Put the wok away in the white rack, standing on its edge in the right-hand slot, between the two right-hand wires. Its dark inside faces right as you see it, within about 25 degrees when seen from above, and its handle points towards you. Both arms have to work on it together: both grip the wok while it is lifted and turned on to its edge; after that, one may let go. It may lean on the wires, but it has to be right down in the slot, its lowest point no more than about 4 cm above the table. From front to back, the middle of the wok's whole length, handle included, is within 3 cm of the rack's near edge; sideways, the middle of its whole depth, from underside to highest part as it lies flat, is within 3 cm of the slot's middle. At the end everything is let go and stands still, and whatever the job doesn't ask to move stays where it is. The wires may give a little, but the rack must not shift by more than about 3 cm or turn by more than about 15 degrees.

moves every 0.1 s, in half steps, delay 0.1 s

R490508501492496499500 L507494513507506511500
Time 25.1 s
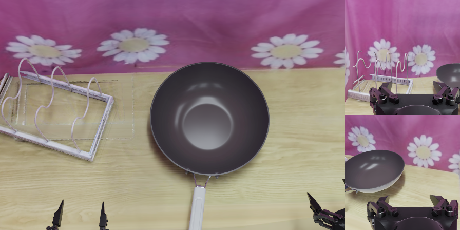C571 R591784302470559575593500537090e621715156 L456780292503524597600499497090e452731136

R482516500484492496500 L512490523514512522500
R465514505476486496500 L522488538522520536500e440536534
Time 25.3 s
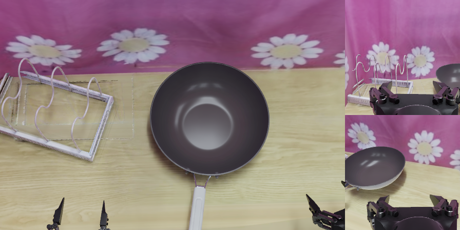C571 R590786301470563571593502538090e623715158 L456779294505520598600505494090e450733137

R453518503470482495500e599490596 L531488547529526547500e431548545
R447510507475482493495e603482611 L539492550529528551494
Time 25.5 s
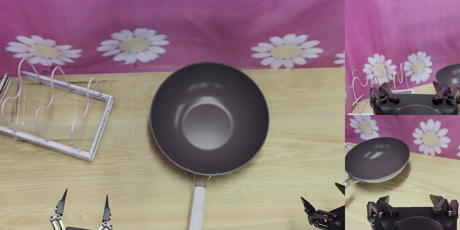C571 R587789300468571563591506541090e630716165 L459777298511512599597522487090e445737140

R446514499473482491495 L537496548527526553494
R442510498475484493495 L540498546527524553493
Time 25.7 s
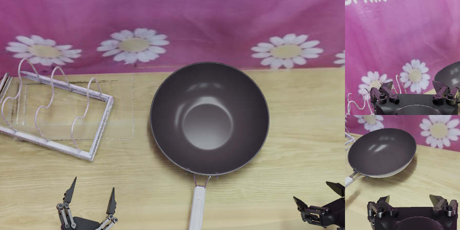C571 R583791301466577554589508544088e640713176 L463775303519504598589542481087e440742146

R442512494477484494500e586418662 L540504544527522553500
R441516490479488494500 L542510544527522555495
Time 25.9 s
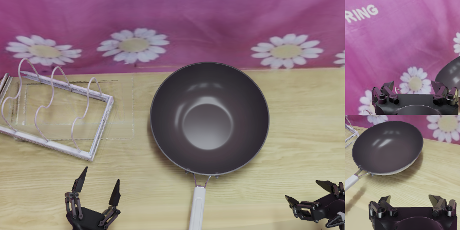C571 R578791301466582545588511546085e650707190 L468775308528499596576561479083e437748151

R439516490479490494500 L542514546524522557500
R434512493482494494495e525470651 L539520548522522557495
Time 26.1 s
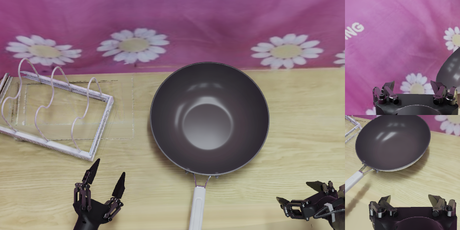C571 R572793300467586538588514546084e655701205 L472776312536497593559578480080e434753157

R436510500485496492495 L537522548522520557500
R432514495484498494494 L535528550522520559495
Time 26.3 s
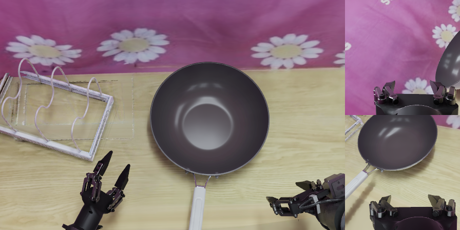C571 R567794299468589532588515545082e657699220 L477778317544498590539591483077e430757164

R432512501486500495500 L535532552522520559500
R432514501487504493500 L530536557520518558495
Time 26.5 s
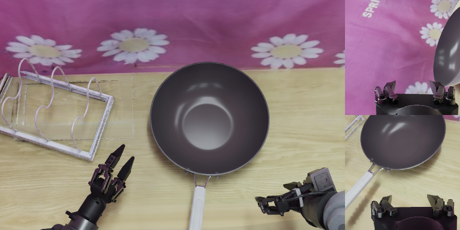C571 R560796299470591527589516542079e657696235 L481781322551501586516598489075e427760171

R429514505489506491500 L528538559520518558500
R425514502489510491495 L526540563520518560495
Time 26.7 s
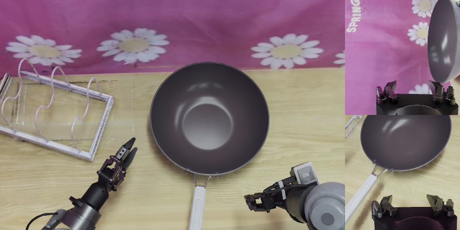C571 R554797300473593524591516537078e653693252 L484785328556507582494600496072e423763180

R426516500489512491495 L522544565518518560500
R424516498489516489494 L517544568516518560495
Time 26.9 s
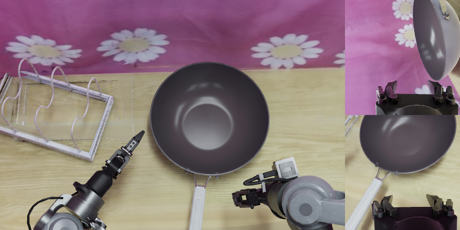C571 R547798300478595522594515530075e646691268 L487789335559514579471596505069e420765189

R422516498487520489500 L513546572516518560500
R418514494487522489500 L510544577516520560494
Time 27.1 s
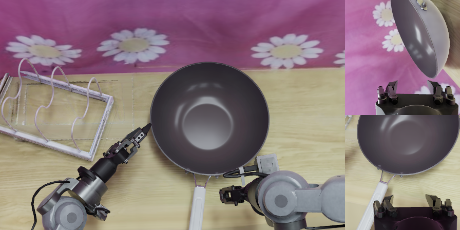C571 R541800300484597519597512521072e636691282 L488794342560523576451586513066e418766199

R420514492487528487500 L508546579514520562500
R425510484487528489500 L503536573510516555495
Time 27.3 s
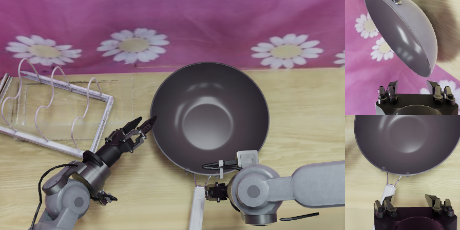C571 R534801300490598515599508509071e624692293 L490799349560532574434572522063e416766209

R431506485487526491500e410552553 L501528564507514545500
R449502485489520493494e438556532 L501522548507512533495
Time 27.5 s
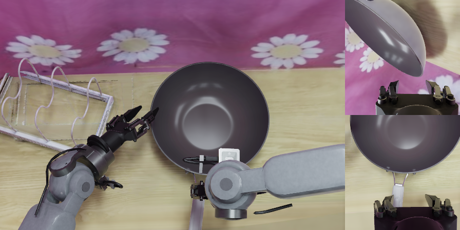C571 R527802299496599512600504498071e614695300 L490803357557541571423557529060e415766219

R457504484490516495494 L500516538506508525500
R477502490494508497495 L502512516501504512500
